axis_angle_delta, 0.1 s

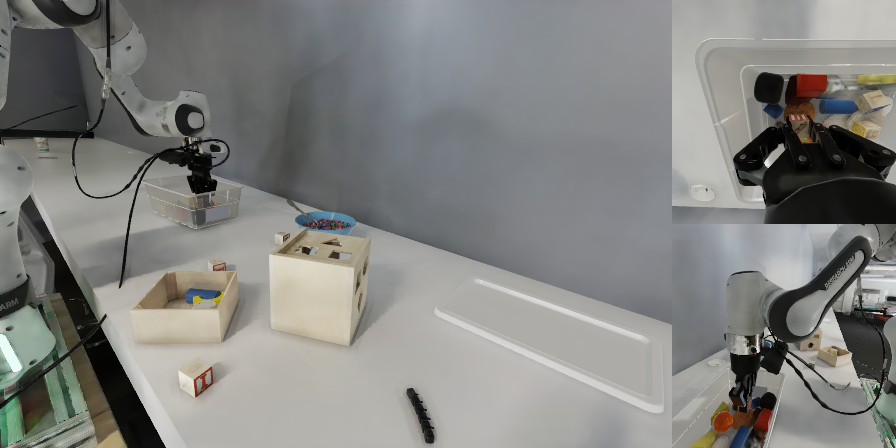R 512 303 55, 2 0 -100, -13 99 0, 30. Camera 59 -748 357, 68 66 -32, 70 -71 4

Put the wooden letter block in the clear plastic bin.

position: -0.1 0.3 -0.7; rotation: -0.17 0.90 -0.39 1.0; gripper: 4.1
